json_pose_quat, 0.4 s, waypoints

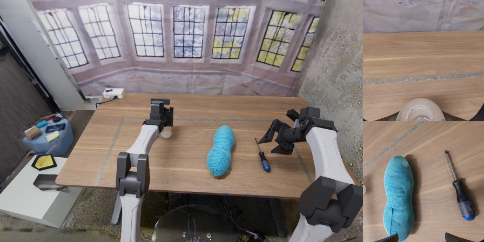R 436 -283 181, 48 37 -80, -24 -82 -52, 74. L 638 200 120, 86 -7 -51, -7 -100 1, 58. Camera -46 61 842, 69 5 -72, 5 -100 -2
{"right": {"position": [0.436, -0.283, 0.181], "rotation": [0.240, -0.930, 0.184, -0.210], "gripper": 0.074}, "left": {"position": [0.638, 0.200, 0.120], "rotation": [0.022, 0.867, -0.029, 0.496], "gripper": 0.058}}

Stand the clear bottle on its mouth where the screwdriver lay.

{"right": {"position": [0.419, -0.215, 0.228], "rotation": [0.401, -0.833, 0.253, -0.286]}, "left": {"position": [0.592, 0.157, 0.190], "rotation": [0.230, 0.840, 0.096, 0.482], "gripper": 0.040}}
